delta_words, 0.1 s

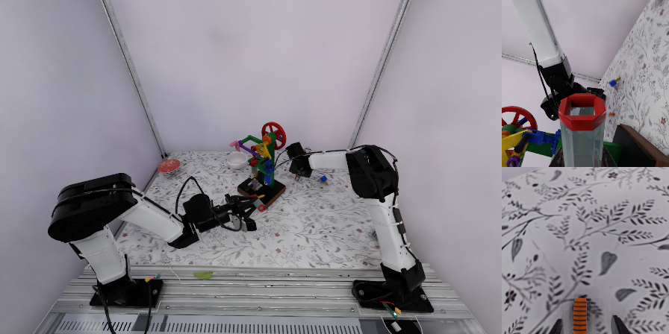R 251 610 712, 28 69 67, 90 6 -44, 34. L 4 482 397, 91 -1 42, 13 96 -27, 24. Camera 666, -1 64 77, 100 2 0

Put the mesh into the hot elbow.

R left 11 down 19 near 2 tipnear 2 cw 1 tipright 2 open 1 L right 0 tipaway 0 close 24
